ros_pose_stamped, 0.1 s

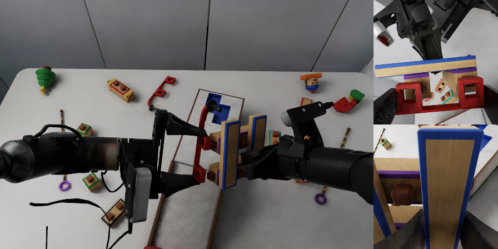R 226 -122 204, 51 52 -69, 44 -84 -31, 31. L 206 -8 229, 9 -98 -20, -61 11 -78, 88. Camera -35 5 665, 58 1 -81, 1 -100 0
right_pose: {position: {x: 0.2260, y: -0.1216, z: 0.2039}, orientation: {x: -0.905, y: -0.161, z: -0.322, w: 0.227}}
right_gripper: {position: 0.0308}
left_pose: {position: {x: 0.2057, y: -0.0081, z: 0.2292}, orientation: {x: 0.277, y: -0.725, z: 0.607, w: 0.173}}
left_gripper: {position: 0.0876}

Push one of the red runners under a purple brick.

right_pose: {position: {x: 0.2316, y: -0.1188, z: 0.2166}, orientation: {x: -0.898, y: -0.155, z: -0.337, w: 0.236}}
right_gripper: {position: 0.0179}
left_pose: {position: {x: 0.2124, y: -0.0141, z: 0.2260}, orientation: {x: 0.283, y: -0.724, z: 0.607, w: 0.164}}
left_gripper: {position: 0.0738}
